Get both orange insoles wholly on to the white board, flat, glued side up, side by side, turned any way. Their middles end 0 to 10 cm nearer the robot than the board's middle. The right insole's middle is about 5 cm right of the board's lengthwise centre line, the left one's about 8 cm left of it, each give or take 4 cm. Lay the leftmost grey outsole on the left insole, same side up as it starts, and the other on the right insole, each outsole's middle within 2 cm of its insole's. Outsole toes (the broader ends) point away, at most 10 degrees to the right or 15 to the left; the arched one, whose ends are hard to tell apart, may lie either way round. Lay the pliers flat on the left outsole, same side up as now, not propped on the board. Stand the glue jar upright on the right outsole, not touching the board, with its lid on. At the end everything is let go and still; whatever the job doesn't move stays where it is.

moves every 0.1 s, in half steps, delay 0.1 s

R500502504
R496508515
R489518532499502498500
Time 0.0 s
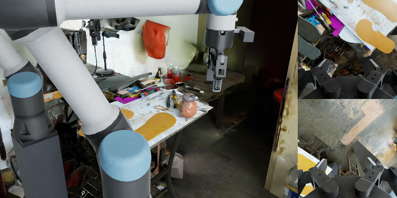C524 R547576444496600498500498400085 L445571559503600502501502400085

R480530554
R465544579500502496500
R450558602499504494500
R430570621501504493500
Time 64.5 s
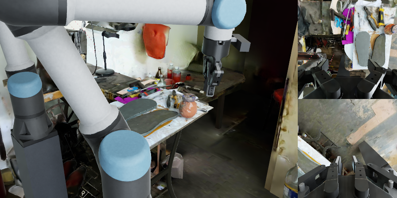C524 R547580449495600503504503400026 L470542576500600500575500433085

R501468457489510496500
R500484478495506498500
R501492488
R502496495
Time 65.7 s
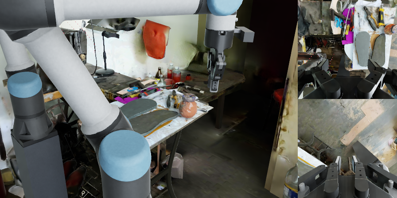C524 R547576443496600498499498400026 L471543576500600500575500434085

L650634538500472500500
L696694546500462500500
L663668538500468500500
L681710534500462500500
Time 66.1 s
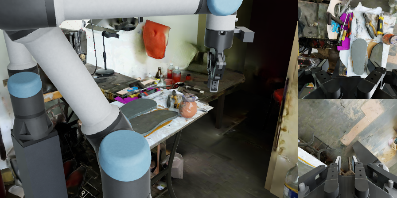C524 R547576443496600498499498400026 L489559581500600500582500443085

L631660523500472500500
L650706520500466500500
L659750516500460500500
L629712508500468500500
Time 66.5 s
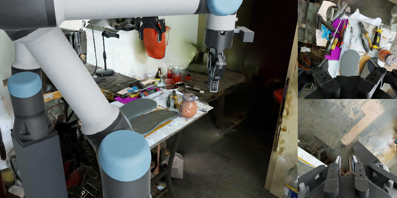C524 R547576443497600498499498400026 L508581585500600500589500455085

L631746503500462500500
L590682498500472500500
L588708493498470501500
L581716487498468501500
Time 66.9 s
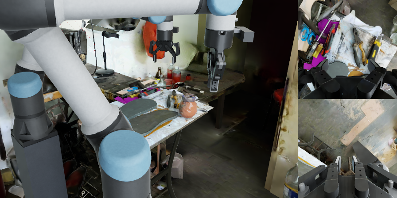C524 R547576443497600498499498400026 L522607585500600500595500468085

L571714485498470501500
L555680484500474500500
L534626488500482500500
L520578490500490500500
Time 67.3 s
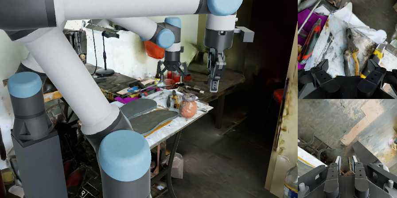C524 R547576443496600498499498400026 L530630584500600500598500480085

L508542494
L505524496
L501514497
L500508496
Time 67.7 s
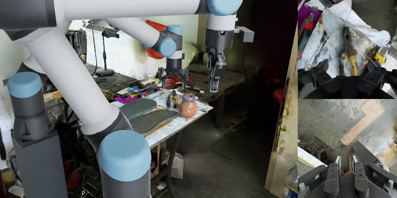C524 R547576443496600498499498400026 L531635584501600500598499482085

L498506496
L499504498
hold
hold
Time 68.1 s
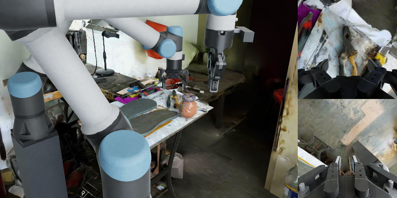C524 R547576443496600498499498400026 L531636583500600500598500482085

hold
hold
hold
L498506492500498500484
L497514484500498500484
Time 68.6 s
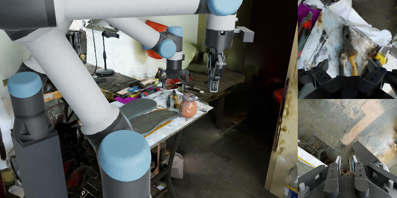C524 R547576443496600498499498400026 L531636583500600500598500482085

L495522476500498500484
L496524473
L496532478
L497536486
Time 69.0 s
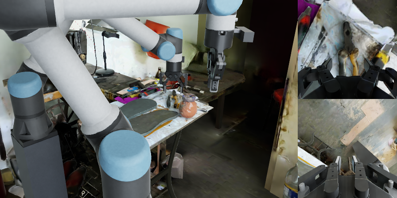C524 R547576443496600498499498400026 L531639581500600500598500483069

L498540492
L500538496
L499536498
L499528498
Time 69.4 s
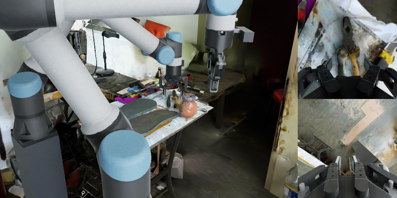C524 R547576443496600498499498400026 L531643580500600500598500483069

L500520500
L500514500500500500460
L500508500500500500460
L500504500500500500460
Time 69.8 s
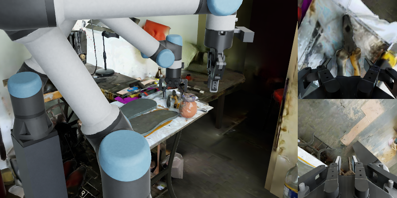C524 R547576443496600498499498400026 L531645580500600500598500483069

hold
L500502500500500500460
L499498498500500500460
L499498498500500500460
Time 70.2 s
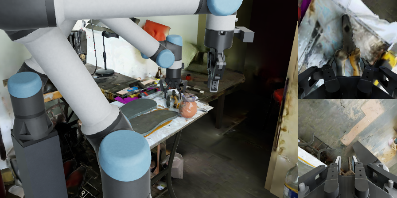C524 R547576443496600498499498400026 L531645580500600500598500483053

L499498498500500500460
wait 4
L499486498
L499474498
L500462500
L500452500
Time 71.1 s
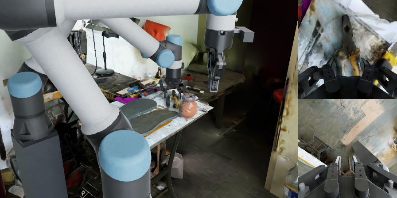C524 R547576443496600498499498400026 L530645579500600500598500483053

L503446501
L504442503
L505444502
L505454502
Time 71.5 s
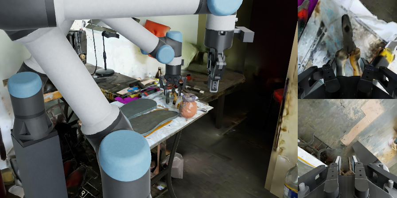C524 R547576443496600498499498400026 L530640579499600500598501483053

L505466502
L505474502
L505482502
L505486502
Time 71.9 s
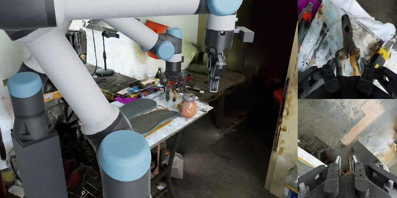C524 R547576443496600498499498400026 L530637579499600500598501483053

L504490503
L503496501
hold
hold
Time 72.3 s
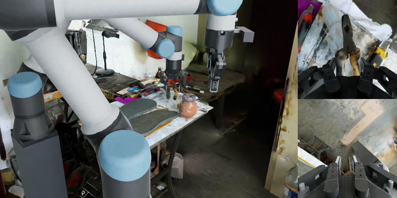C524 R547576443496600498499498400026 L531635579500600500598500483053

L500504500
L500504500
L500504500
L498504501
L498504501
L498504501
L498504501
L488502490501504502490
L465494464501512502490
L429484428501524502490
L386474389500538500490
L342472359500550500490
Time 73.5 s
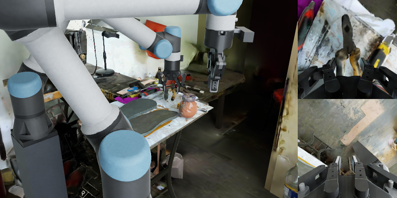C524 R547576443496600498499498400026 L525634574500600500597500477053

L304476344500558500490
L339484376500546500490
L324494381500548500490
L323504393499546498490
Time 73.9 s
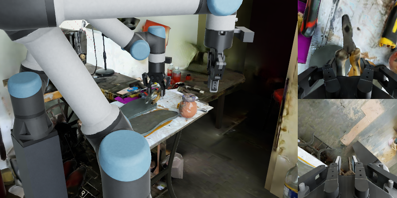C524 R547576443496600498499498400026 L505632557499600500590501457053

L328510404499544498490
L355510422499538498490
L398508447500526500490
L438506468500516500490
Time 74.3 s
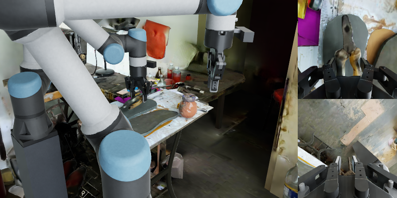C524 R547576443496600498499498400026 L486633547500600500581500442053

L467502483500508500490
L483500493
L492498497
L496498497
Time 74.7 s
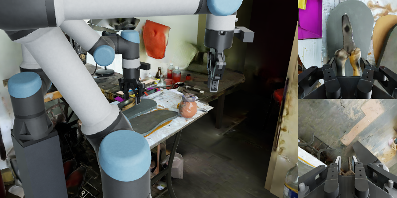C524 R547576443496600498499498400026 L482633545500600500580500439053

hold
hold
hold
hold
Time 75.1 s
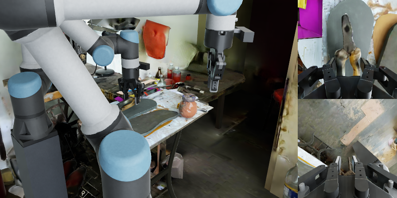C524 R547576443496600498499498400026 L482633544500600500579500439053

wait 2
L501512502
L501524502
L501532502
L498534501
L498532501
L498528501
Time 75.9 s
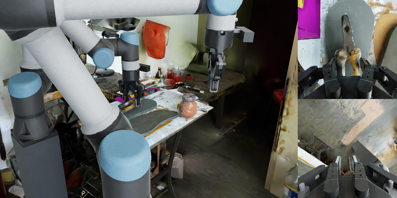C524 R547576443496600498499498400026 L482636544500600500579500439053

L498524501
L498518501500500500527
L498514501500500500527
L498510501500500500527
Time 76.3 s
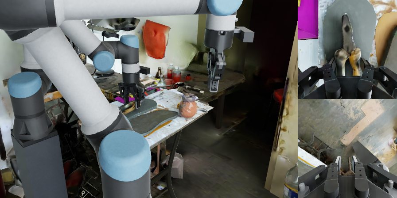C524 R547576443496600498499498400026 L482639544500600500579500439053

L498506501501500502527
L496506502501500502522
L496504502501500502508
L496504502
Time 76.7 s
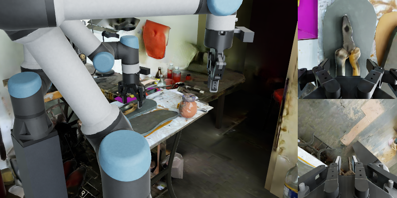C524 R547576443496600498499498400026 L482639545501600500579500439080

L497504499
hold
hold
hold
hold
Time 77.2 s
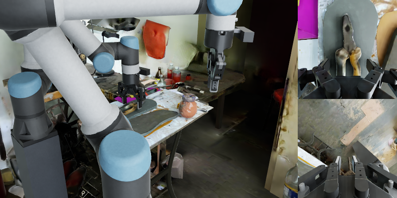C524 R547576443496600498499498400026 L482640544500600500579500439080

hold
L500486500
L500474500
L501462502
L503454501
L505448502
L505446502
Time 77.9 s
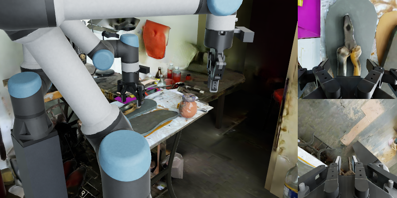C524 R547576443496600498499498400026 L481636544499600500579501439080

L505444502
L505450502
L505462502
L505474502
